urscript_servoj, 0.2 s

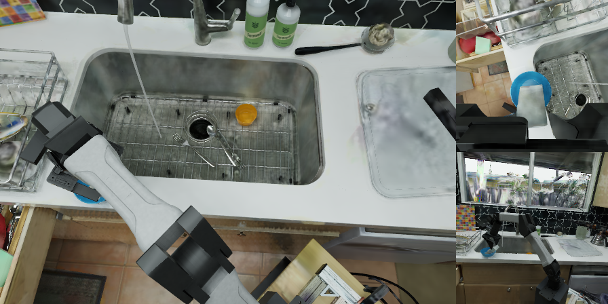R joints 4 135 130 -63 -9 -22, -48 506 335, -18 35 -92, 88 47 0, 74. Camera -5 151 996, 28 29 -91, 73 -69 0
servoj([0.0749, 2.3596, 2.2633, -1.1007, -0.1528, -0.3822])
rq_move(0)

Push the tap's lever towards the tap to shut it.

servoj([0.0494, 2.2308, 2.2894, -1.0901, -0.1701, -0.3755])
